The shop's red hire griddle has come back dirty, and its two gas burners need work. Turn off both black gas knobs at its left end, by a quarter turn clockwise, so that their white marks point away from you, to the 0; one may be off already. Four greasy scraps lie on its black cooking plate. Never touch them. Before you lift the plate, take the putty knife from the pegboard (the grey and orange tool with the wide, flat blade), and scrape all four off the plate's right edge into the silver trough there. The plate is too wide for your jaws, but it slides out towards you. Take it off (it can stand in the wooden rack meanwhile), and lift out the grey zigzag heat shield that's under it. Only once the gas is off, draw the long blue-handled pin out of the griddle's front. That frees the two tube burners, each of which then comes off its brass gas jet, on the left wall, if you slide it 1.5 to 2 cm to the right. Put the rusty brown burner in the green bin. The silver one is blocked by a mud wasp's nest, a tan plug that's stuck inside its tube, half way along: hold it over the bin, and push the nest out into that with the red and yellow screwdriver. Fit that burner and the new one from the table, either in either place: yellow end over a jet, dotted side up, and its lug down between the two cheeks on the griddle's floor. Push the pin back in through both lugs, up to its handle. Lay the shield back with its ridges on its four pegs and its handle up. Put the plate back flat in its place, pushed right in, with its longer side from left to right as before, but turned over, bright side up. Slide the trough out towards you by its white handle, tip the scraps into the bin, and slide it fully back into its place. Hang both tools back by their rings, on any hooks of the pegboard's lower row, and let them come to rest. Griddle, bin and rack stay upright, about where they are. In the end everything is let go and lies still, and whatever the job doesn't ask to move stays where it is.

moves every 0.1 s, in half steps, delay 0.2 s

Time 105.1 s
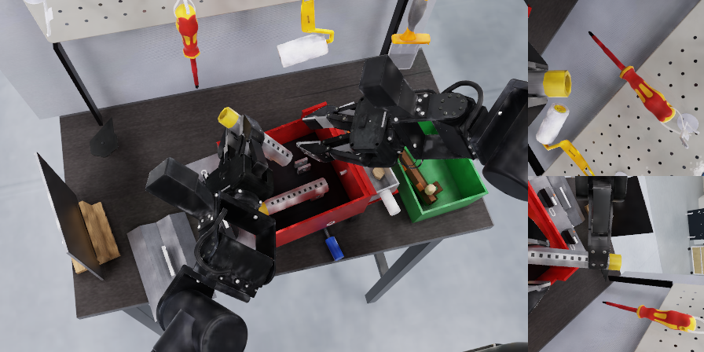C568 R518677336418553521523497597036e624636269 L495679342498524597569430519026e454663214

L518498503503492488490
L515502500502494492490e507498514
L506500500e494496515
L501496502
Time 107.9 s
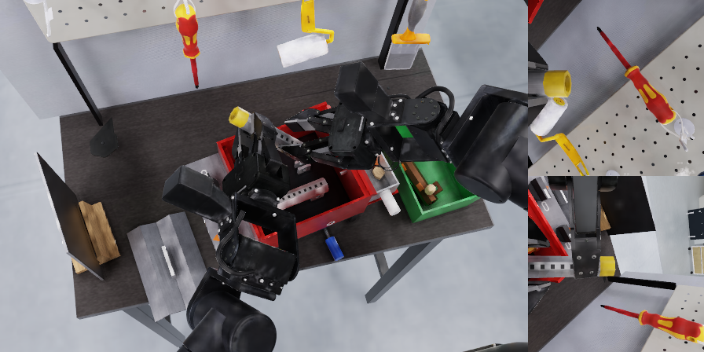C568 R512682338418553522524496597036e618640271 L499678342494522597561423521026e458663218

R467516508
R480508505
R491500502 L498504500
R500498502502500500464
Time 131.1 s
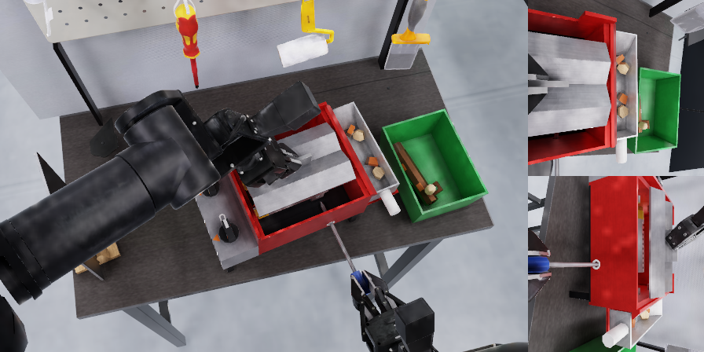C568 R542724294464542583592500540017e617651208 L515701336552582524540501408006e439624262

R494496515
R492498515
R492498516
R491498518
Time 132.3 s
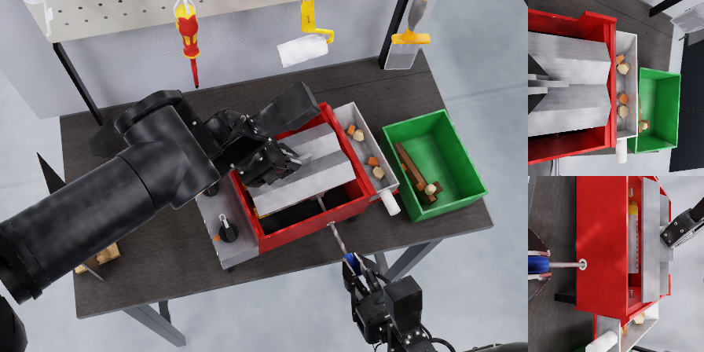C568 R539724302464542583592500540017e614654212 L515701336552582524540501408006e439624262

R492498515
R492498515
R492498516
R491496518
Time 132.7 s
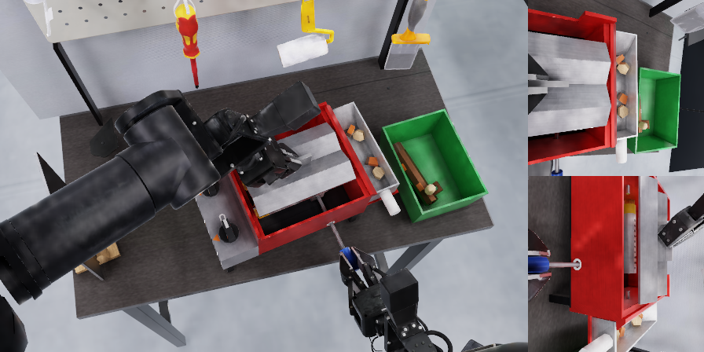C568 R538724304464542583592500540017e613655213 L515701336552582524540501408006e439624262

R491496518
R491498518
R492498515
R492498515
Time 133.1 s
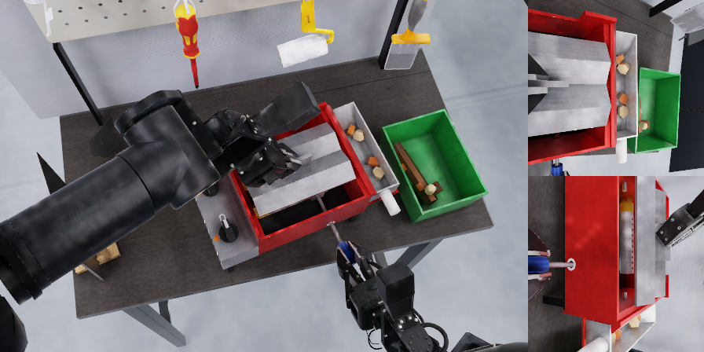C568 R537724306464542583592500540017e612656214 L515701336552582524540501408006e439624262

R492498516
R491496518
R491496518
R491496518
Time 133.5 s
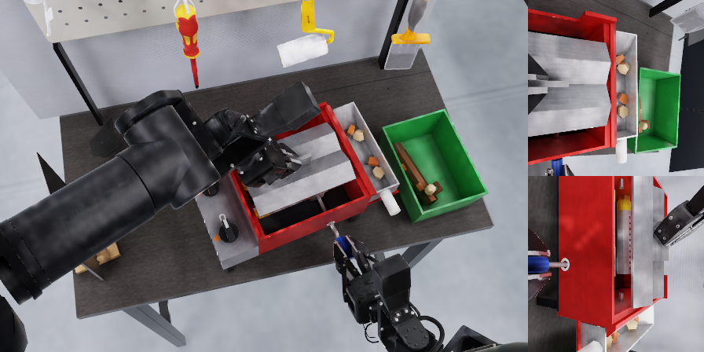C568 R536724309464542583592500540017e611657216 L515701336552582524540501408006e439624262

R492498515
R492498515
R492498516
R491496518
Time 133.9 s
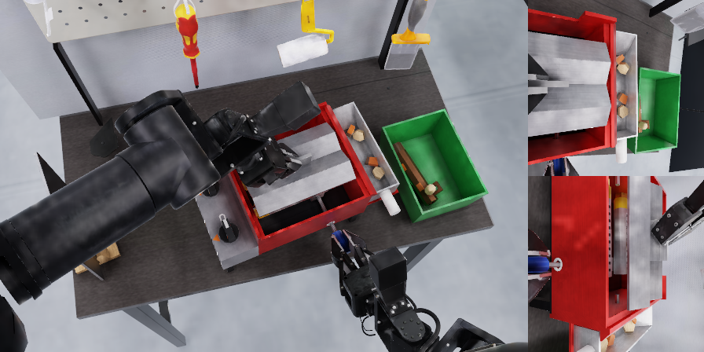C568 R535724311464542583592500540017e610658217 L515701336552582524540501408006e439624262

R491496518
R491496518
R492498515
R494498509
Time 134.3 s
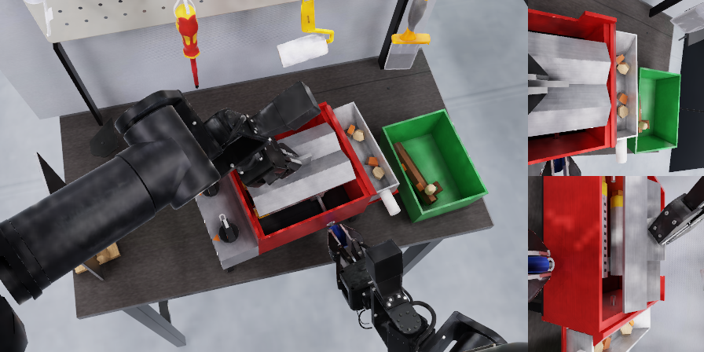C568 R534724314464542583592500540017e609659219 L515701336552582524540501408006e439624262

R497498505
R497498503
R497498503
R498498501
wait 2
R498498501 L498510500
R497498503 L498520500
L499532498
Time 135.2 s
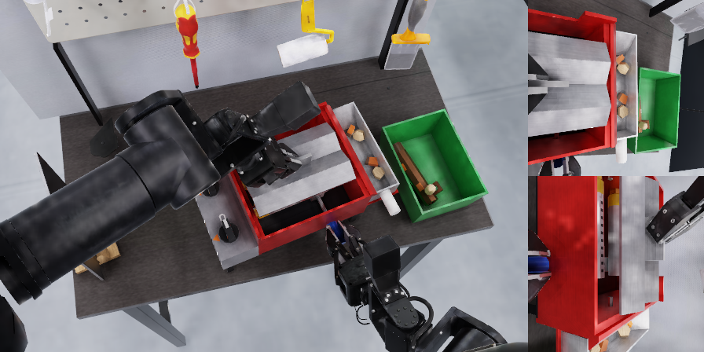C568 R533724315464542583592500540017e608659220 L515701336552582524540501408006e439624262

L499538496
R500498502500500500520 L499534496
R500498502500500500520 L499530498
R500498502500500500517 L500522498
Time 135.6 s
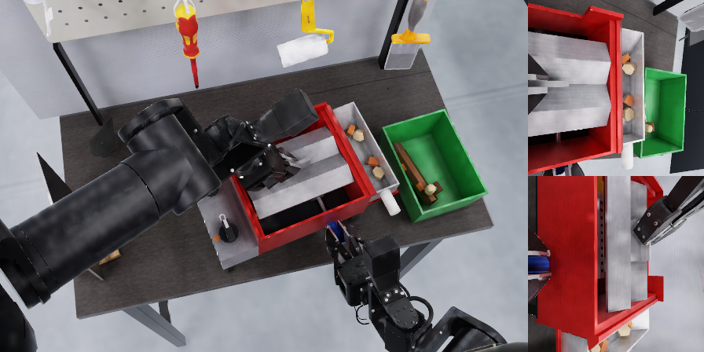C568 R533724315464542583592500540018e608659220 L514706337553582524540501408006e441626261

R500502500500500500505 L500520498
R510490478 L500512498
R519480457 L499506498
R537478454505500503500 L500502498500500500519
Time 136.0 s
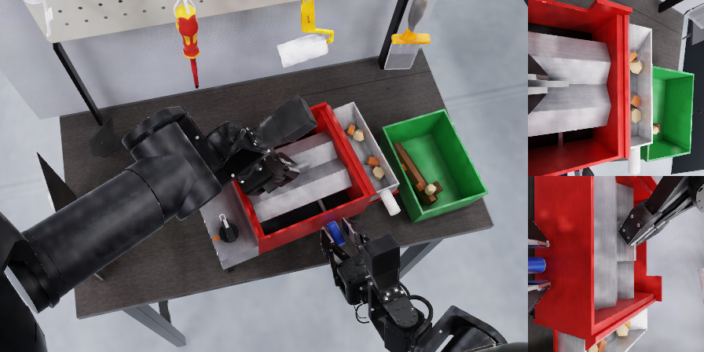C568 R533723315463541583592501540035e609659219 L514710337553582524540501408006e443628261

R549478463513500505500 L500502498500500500519
R561486487521500507500 L499502498500500500515
R565496504527500509500
R568500517529500509500 L482478491
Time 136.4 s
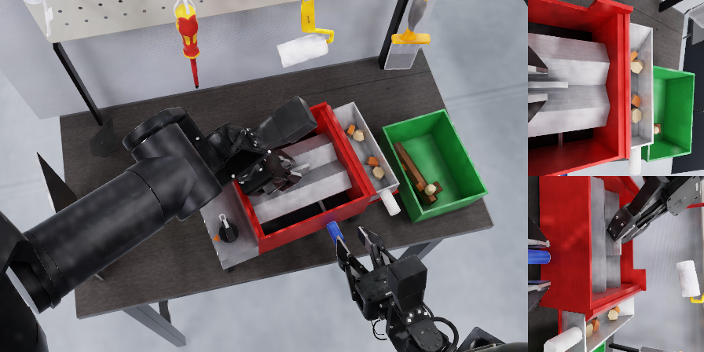C568 R539716310462533586592502540035e614655215 L515710337553582524540501408021e442628261

R565498519528500511500 L465454485
R564494525528500511500 L450440487500492502527
R562496524529502509500 L447440489500486502527
R541500519517502506500 L465462493500490502519
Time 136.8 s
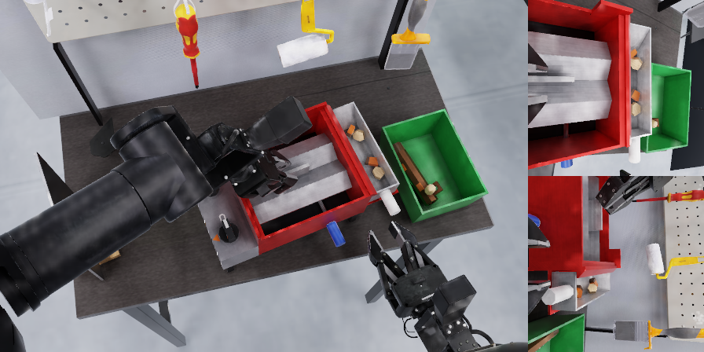C568 R552714313459510591591501541035e613656215 L511705334553582524540500408027e437626260

R515504508 L461470492497480503505
L451468483493468502500
L443464481493462502500
L443470481493462502500e473520466
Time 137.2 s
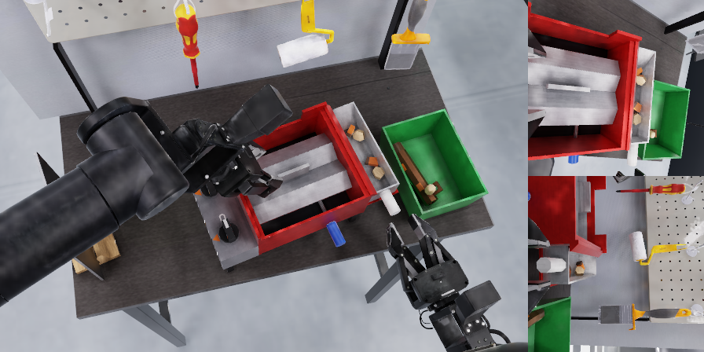C568 R559714315460499591591501540035e609659219 L503697332548583529552500415049e429623256

L449470481491462502500e482526466
L450472479492462500500
L449472481491462502500
L443476479491462502500
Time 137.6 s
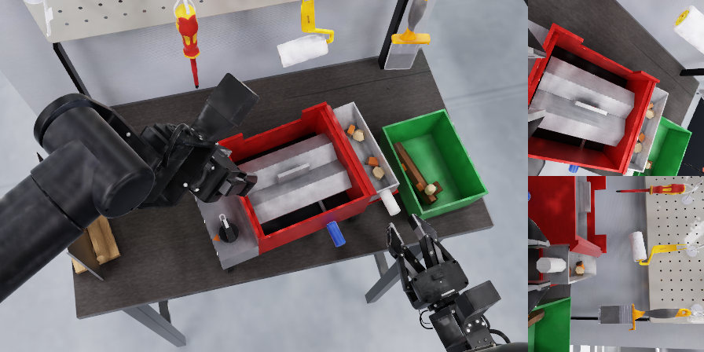C568 R559714315460499591591501540035e609659219 L493690329537585537574497432049e424625250

L443478481491462502500
L437484480491462502500
L433488479491462502500
L425494479491460502500
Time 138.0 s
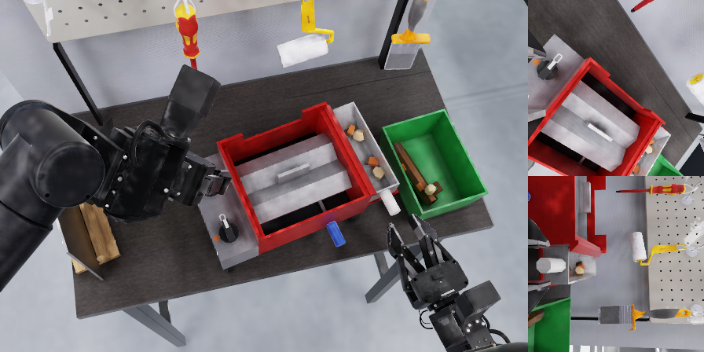C568 R558714315459499591591501541035e609659219 L482684326525588541589495455049e422629245

L422500480493462502500e468494465
L422506480493464502500e466490464
L442508483493478504500
L444510484493478502500
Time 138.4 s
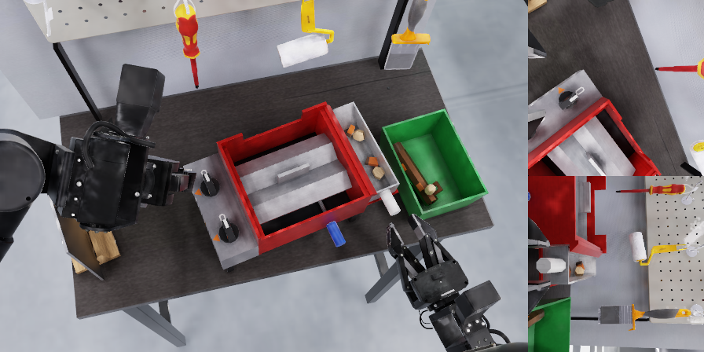C568 R558714315459499591591501541035e609659219 L468682322513590542598494482049e417630239

L434506485493472502500
L436508484495476503500
L438510484495476503500
L430510482493472502500
